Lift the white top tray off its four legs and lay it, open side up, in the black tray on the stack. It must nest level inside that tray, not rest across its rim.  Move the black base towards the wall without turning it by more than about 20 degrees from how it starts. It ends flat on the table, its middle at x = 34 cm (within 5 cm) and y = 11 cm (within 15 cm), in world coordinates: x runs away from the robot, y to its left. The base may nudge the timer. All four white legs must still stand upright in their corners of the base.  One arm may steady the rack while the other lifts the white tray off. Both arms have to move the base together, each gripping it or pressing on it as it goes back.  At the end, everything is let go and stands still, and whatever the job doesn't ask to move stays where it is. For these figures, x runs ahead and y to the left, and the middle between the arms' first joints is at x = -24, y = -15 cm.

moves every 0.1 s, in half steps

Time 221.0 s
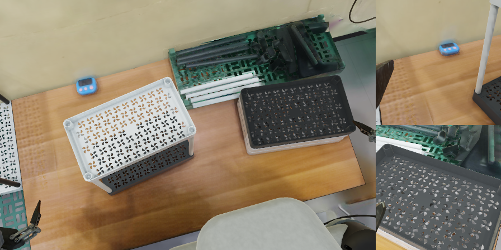C573 R616731336452560564581501559101e644699197 L395730278512525596599498488101e457740158

R481496502500494500500
R463494502498490500500
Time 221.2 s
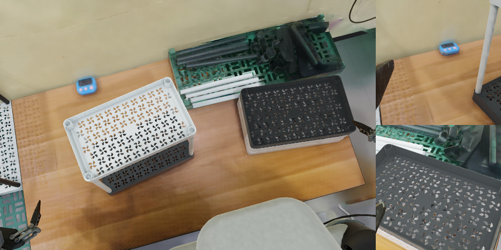C573 R614731336451560563580501560101e645698198 L395730278512525596599498488101e457740158

R426488501498480500494e529450525
R403484502499474498494e538436540
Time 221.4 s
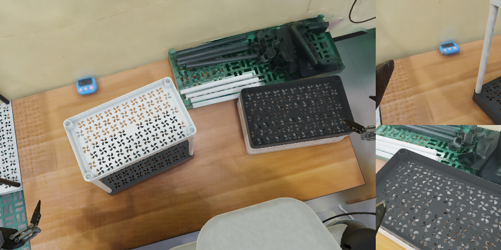C573 R606729336447560559575501566098e648694201 L395730278512525596599498488101e457740158

R385486502497468495491
R370482503497464495494
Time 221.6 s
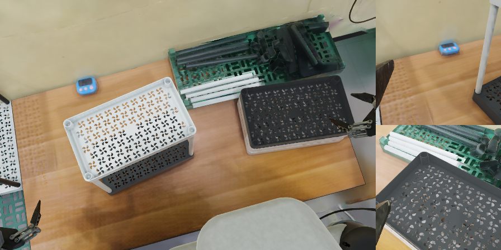C573 R594728337441562552567501574093e652689208 L395730278512525596599498488101e457740158

R364480503497462495491e549454600
R366478504499462496494e546448613
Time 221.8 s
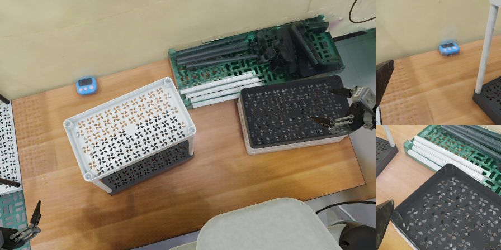C573 R580725338435563543556501583088e657686219 L395730278512525596599498488101e457740158

R368484504497464495491
R368484504497464495494
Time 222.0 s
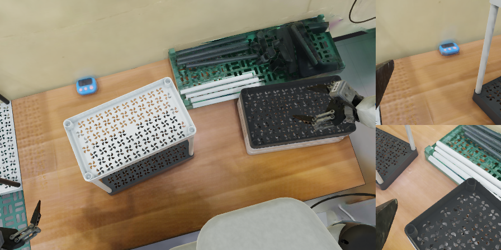C573 R566724338431564534545501589084e660682232 L395730278512525596599498488101e457740158

R366484504499464494490
R367484506499466494493e500474660
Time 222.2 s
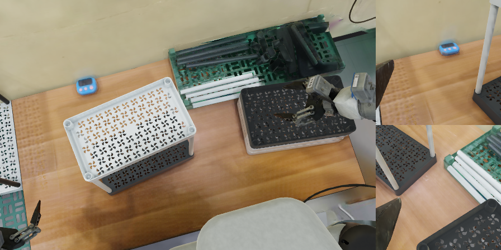C573 R552722338429566525534501594078e661681248 L395730278512525596599498488101e457740158

R369486507499466494491e484476669
R371492509497468493494
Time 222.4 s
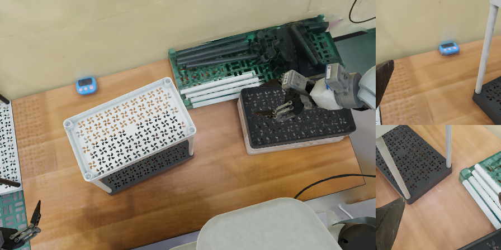C573 R538721338428568515522501598073e659678265 L395730278512525596599498488101e457740158

R370492511497470493491
R368494511500470492493
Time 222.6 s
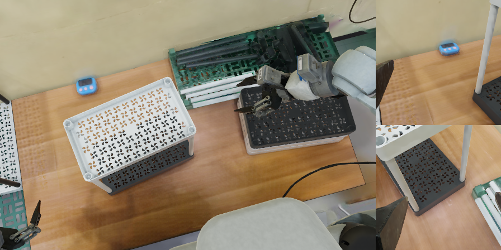C573 R528721339428569509513502599070e656676278 L395730278512525596599498488101e457740158

R372496511502470490491
R372498511500470490494
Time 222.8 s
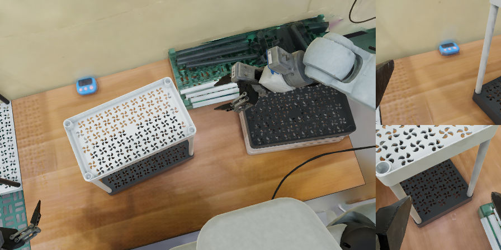C573 R511720339431572499499501600063e644670298 L395730278512525596599498488101e457740158

R370500513500472490491
R369502515500474490493e368430609
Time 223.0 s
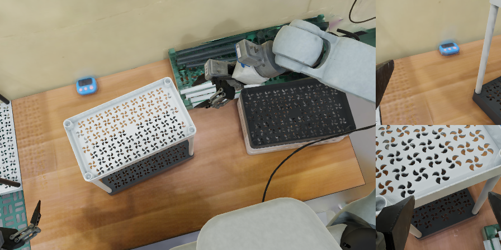C573 R497720339434574492489501599058e631665310 L395730278512525596599498488101e457740158

R371504515502474490490e358422590
R374508520503476488494
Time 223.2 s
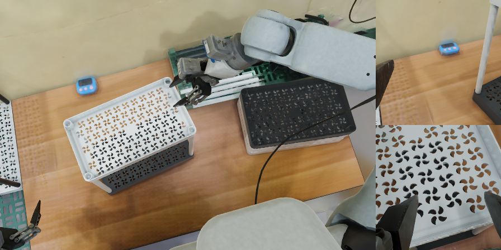C573 R484721340438577486479501598052e617658319 L395730278512525596599498488101e457740158

R373508518502476490491
R370506519504476491494e334448544
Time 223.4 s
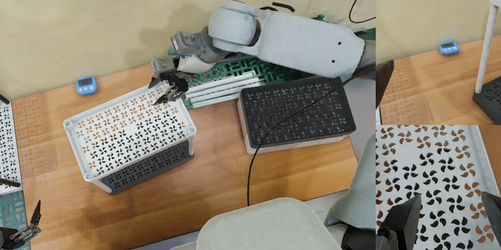C573 R471722340442579480469501595048e601654325 L395730278512525596599498488101e457740158

R389506519504480491492e347448524
R406504523506484491495
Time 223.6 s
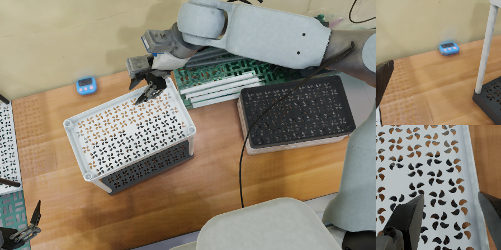C573 R462723340445581477463501593044e588649327 L395730278512525596599498488101e457740158

R435502522503490495500
R456502514500494498500
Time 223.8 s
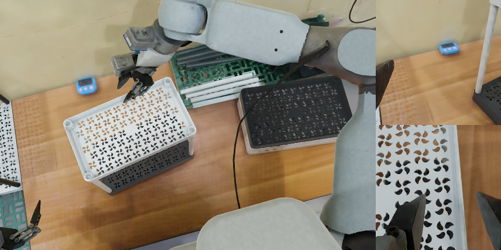C573 R453723342448582476458501591042e577648328 L395730278512525596599498488101e457740158

R481502512e470488497
R494502507e487486495
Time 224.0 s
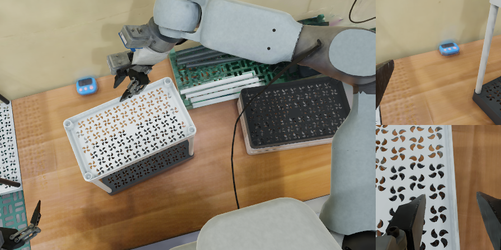C573 R452723342448582475458502591042e574648328 L395730278512525596599498488101e457740158

R503500507
R501498504
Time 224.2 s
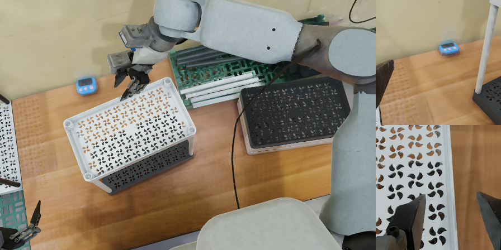C573 R452723343449582475458501591042e574647328 L395730278512525596599498488101e457740158

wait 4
R492512498502500500494
R487526495502500500494
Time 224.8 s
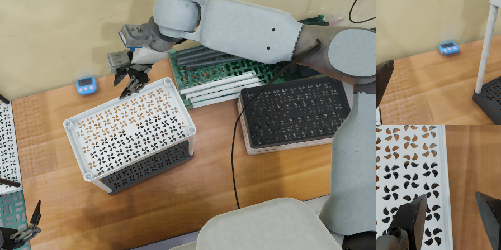C573 R451723344448582476459500591040e574647328 L395730278512525596599498488101e457740158

R486542489499498498487
R489550487499498498490
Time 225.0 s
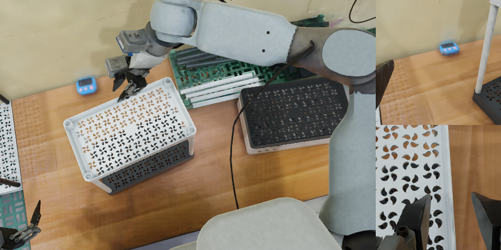C573 R449728342449582476458501591031e572649328 L395730278512525596599498488101e457740158

R493542494500500500489
R499532496500500500493
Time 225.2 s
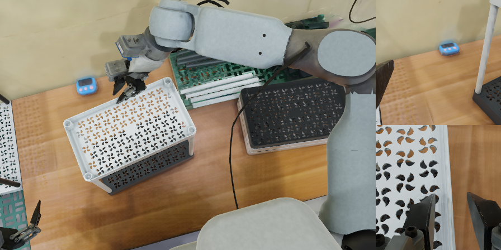C573 R449732342448582476458500591025e571651329 L395730278512525596599498488101e457740158

R499518496500498500474e494498499
R500508498500500500477e495492497
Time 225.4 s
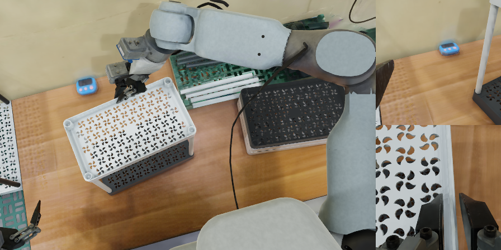C573 R449733342448582475458501591014e571651329 L395730278512525596599498488101e457740158

R500502498500500498487
hold
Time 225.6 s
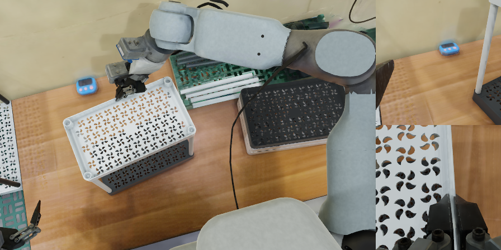C573 R449733342448582476458500591004e571650329 L395730278512525596599498488101e457740158

hold
hold
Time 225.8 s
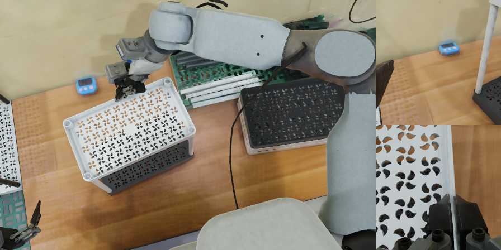C573 R449733342449582476458501591004e571650329 L395730278512525596599498488101e457740158

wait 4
R502494500
R501486502
R500468502
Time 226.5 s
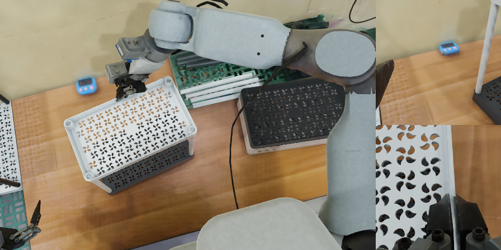C573 R449732342450583476458501591004e571649328 L395730278512525596599498488101e457740158

R498454500
R494454499
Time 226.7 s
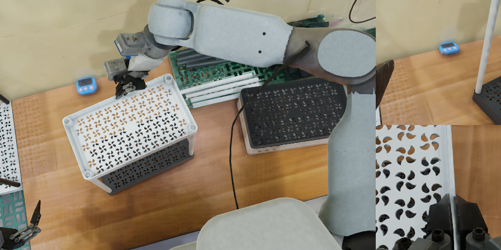C573 R449728342450583476458501591004e571647328 L395730278512525596599498488101e457740158

R494464499
R496480499
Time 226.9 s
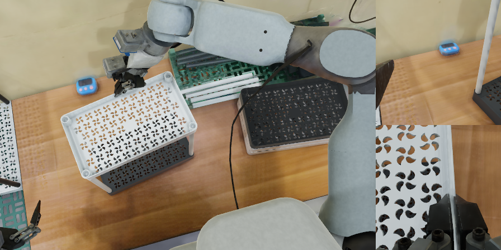C573 R449726342450583476458501591004e571646327 L395730278512525596599498488101e457740158

R497490497
R497494497
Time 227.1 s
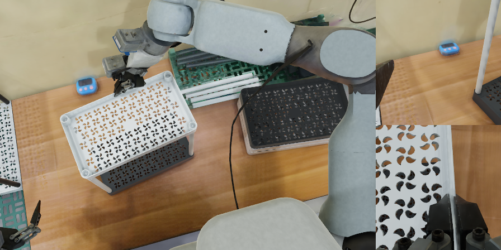C573 R449725342449583476458501591004e571646327 L395730278512525596599498488101e457740158

R497494497
R499496498
R499496498
R499496498
R499496498
R499496498
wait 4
R518500504
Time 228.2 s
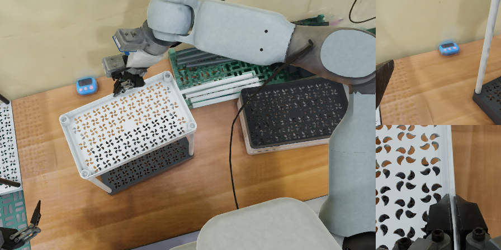C573 R449724342449582476458501591004e572646327 L395730278512525596599498488101e457740158

R535500508500502502497
R564500517500504500497
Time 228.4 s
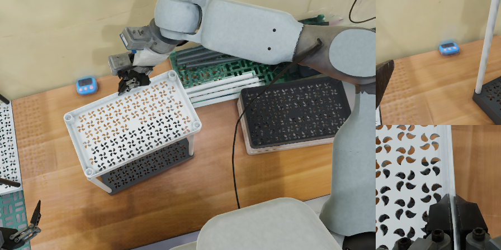C573 R454724343448582476459501591004e576645327 L395730278512525596599498488101e457740158

R584502519500506498497
R607502525500506498497
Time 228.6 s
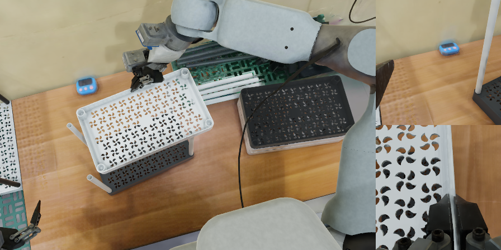C573 R463724345448582477461501592004e584645326 L395730278512525596599498488101e457740158

R621502526500506500497
R627502527500508500497e602484468
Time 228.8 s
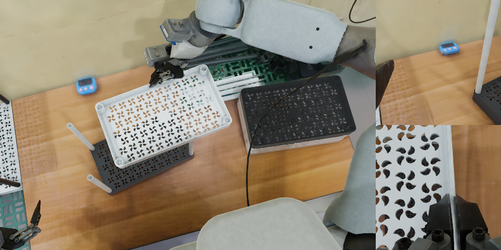C573 R475723349447582479463500593004e595644324 L395730278512525596599498488101e457740158

R626502525500508500497e595486462
R626502525499506498497
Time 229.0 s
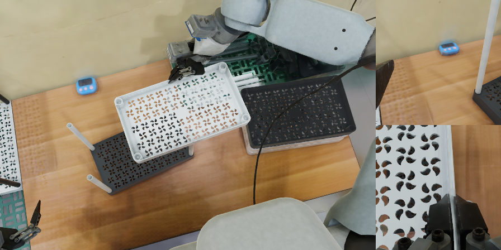C573 R485723351446582480465500594004e602643321 L395730278512525596599498488101e457740158

R627504527499508498497
R625502529500508500497
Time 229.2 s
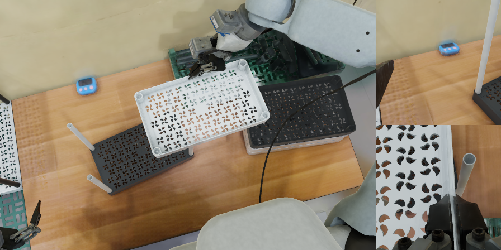C573 R501723354446582481468501595004e614643316 L395730278512525596599498488101e457740158

R625500527500508500497
R625500529500508500497
